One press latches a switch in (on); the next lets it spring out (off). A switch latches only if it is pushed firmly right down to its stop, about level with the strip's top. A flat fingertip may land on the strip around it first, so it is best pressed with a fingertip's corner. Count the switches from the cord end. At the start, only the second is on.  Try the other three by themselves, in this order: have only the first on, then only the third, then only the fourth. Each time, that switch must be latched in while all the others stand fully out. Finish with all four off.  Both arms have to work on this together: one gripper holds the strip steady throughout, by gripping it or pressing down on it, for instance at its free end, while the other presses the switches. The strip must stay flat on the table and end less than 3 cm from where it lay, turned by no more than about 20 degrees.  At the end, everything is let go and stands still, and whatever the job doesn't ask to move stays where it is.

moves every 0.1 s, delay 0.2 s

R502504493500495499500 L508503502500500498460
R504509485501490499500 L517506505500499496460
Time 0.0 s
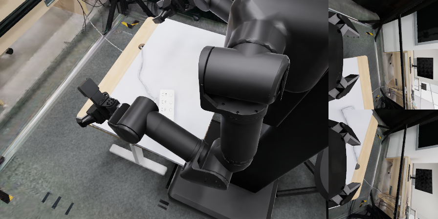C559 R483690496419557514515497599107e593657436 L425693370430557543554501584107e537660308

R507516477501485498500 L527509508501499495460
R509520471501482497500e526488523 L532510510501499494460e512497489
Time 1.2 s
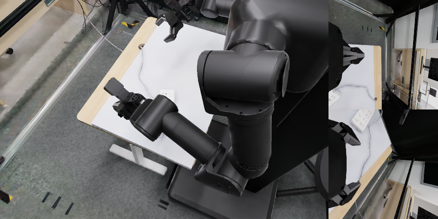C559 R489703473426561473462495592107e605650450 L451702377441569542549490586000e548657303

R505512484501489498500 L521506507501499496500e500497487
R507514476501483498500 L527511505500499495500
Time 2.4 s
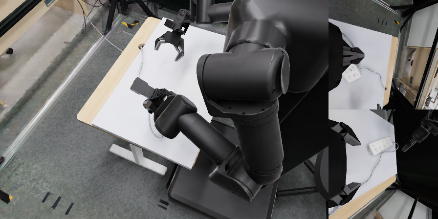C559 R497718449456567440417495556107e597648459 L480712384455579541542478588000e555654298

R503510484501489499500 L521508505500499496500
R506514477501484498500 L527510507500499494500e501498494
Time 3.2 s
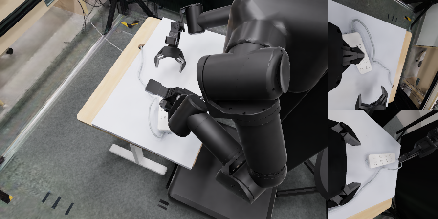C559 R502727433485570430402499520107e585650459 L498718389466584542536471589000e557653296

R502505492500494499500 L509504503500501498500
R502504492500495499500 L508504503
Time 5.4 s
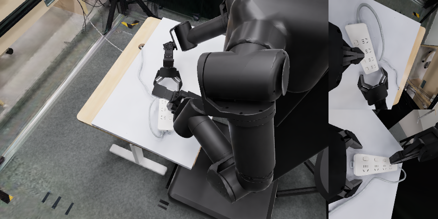C559 R502741416497571429400500504094e570653451 L504729393470586542534469589000e550655295

R500503497500500500493 L497506503e488502500
R499502498 L498506501
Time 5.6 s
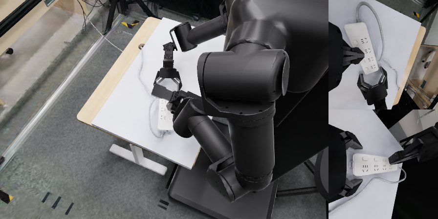C559 R502742416497570429400500504089e569653451 L504729394470586542534468589000e549655296

R500502499500500500474 L499503501
R500501498500500500474
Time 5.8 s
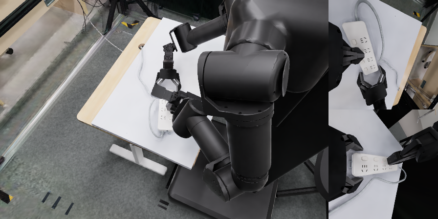C559 R502742415497570429400500504084e569653450 L503731394470586542534468589000e547655295

R500501499500500500482 L498499501
R500500499500500500489 L498499501
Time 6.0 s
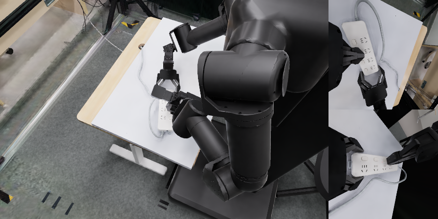C559 R502743415497570429400500504073e569653450 L504731394470586542534469589000e547655296

R500500499500500500488
R500500500500500500488
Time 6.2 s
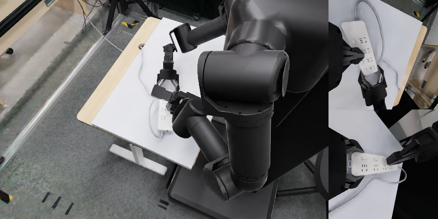C559 R502743415497570429400500504071e569653450 L503731394470586542534469589000e547655296

hold
L501506500
L501512499
L502512498
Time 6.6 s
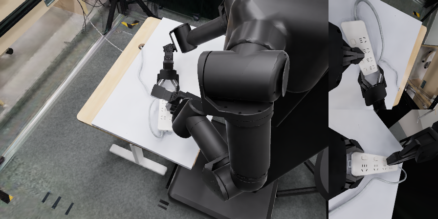C559 R502743415497570429400500504071e569653450 L503732394470586542534468589000e547656296

L501508499
L501506499
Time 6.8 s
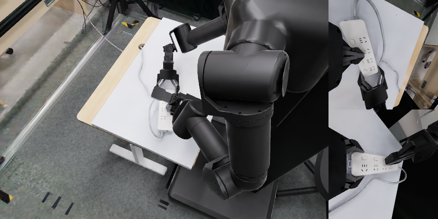C559 R502743415497570429400500504071e569653450 L503734394470586542534468589000e547656296

L501506497e493500497
L502506496e492500496
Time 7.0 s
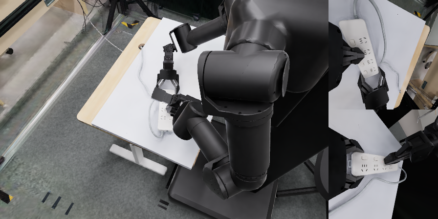C559 R502743415497570429400500504071e569653450 L503735394470586542534468589000e546656296

L502507495
L502506495
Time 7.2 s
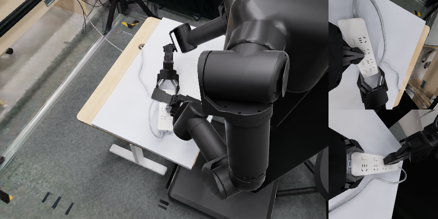C559 R502743415497570429400500504071e569653450 L503736394470585543534467588000e545656296

L503506495
L502496495
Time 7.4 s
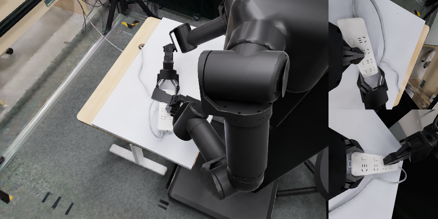C559 R502743415497570429400500504071e569653450 L503736395469585543534467588000e545656296

L501487496
L498487486
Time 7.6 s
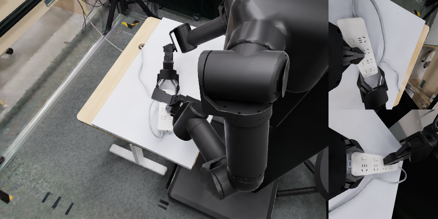C559 R502743415497570429400500504071e569653450 L503736394470585543534468588000e545656296

L497494474
L499504472
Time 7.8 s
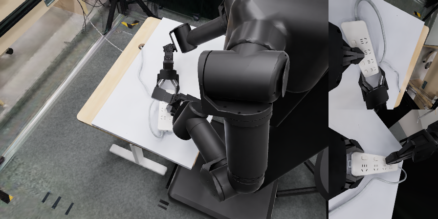C559 R502743415497570429400500504071e569653450 L504733393470586542534468589000e545655294

L499506480
L500506490
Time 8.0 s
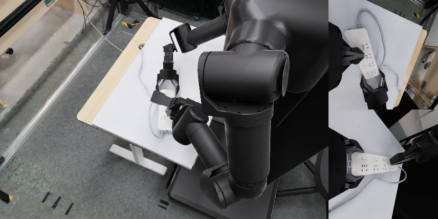C559 R502743415497570429400500504071e569653450 L503733387470586542534468589000e544653289

L500506496
L501506498
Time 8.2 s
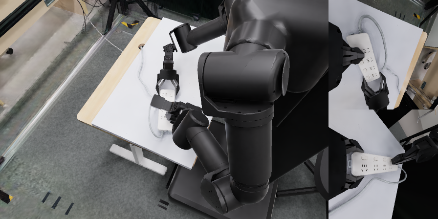C559 R502743415497570429400500504071e569653450 L503734384470586542534468589000e544652287

L501505498
L501506498
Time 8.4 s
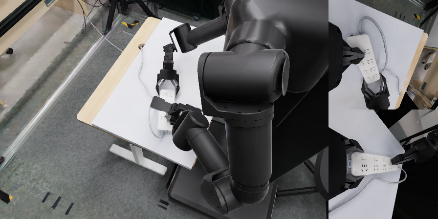C559 R502743415497570429400500504071e569653450 L503735384470586542534468589000e544652287

L502508496
L503508494
